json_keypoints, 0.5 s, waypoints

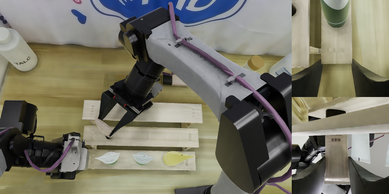R 196 29 160, -51 51 -69, -71 -70 1, 36. L 137 105 41, -11 -79 -61, -99 13 2, 48. Camera 89 -10 658, 31 -10 -95, -10 -99 7
{"right": {"points": [257.3, -32.3, 242.9, 215.7, 48.5, 159.6, 175.5, 8.9, 160.3]}, "left": {"points": [150.2, 199.7, 113.9, 103.0, 109.6, 41.8, 170.7, 100.9, 40.7]}}

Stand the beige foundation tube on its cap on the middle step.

{"right": {"points": [257.0, -32.1, 241.5, 221.5, 54.4, 157.5, 168.7, 2.1, 159.0]}, "left": {"points": [150.1, 199.8, 114.1, 109.1, 108.8, 41.8, 164.7, 101.7, 40.9]}}
